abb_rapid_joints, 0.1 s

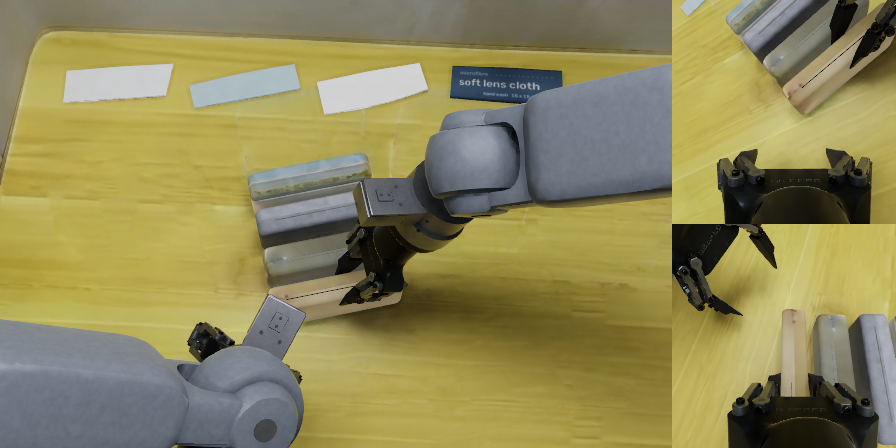R joints 33 56 -108 99 64 -17 -21, 419 -69 57, 2 43 -90, 100 -5 1, 31. L joints -21 -64 99 -119 -125 15 -63, 374 58 51, 42 -2 -91, -61 -75 -27, 83. Camera 96 21 1005, 39 -10 -91, -25 -97 0
T_ROB_R: MoveAbsJ [32.5,55.7,-107.7,98.7,64.4,-17.3,-21.4], vmax, fine, tool0;
T_ROB_R: g_MoveTo 31.4;
T_ROB_L: MoveAbsJ [-21.4,-63.7,98.9,-119.3,-124.7,15.1,-63.5], vmax, fine, tool0;
T_ROB_L: g_MoveTo 83.5;

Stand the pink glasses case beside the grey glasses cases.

T_ROB_R: MoveAbsJ [32.5,55.7,-107.7,98.7,64.4,-17.2,-21.4], vmax, fine, tool0;
T_ROB_R: g_MoveTo 46.4;
T_ROB_L: g_MoveTo 83.1;
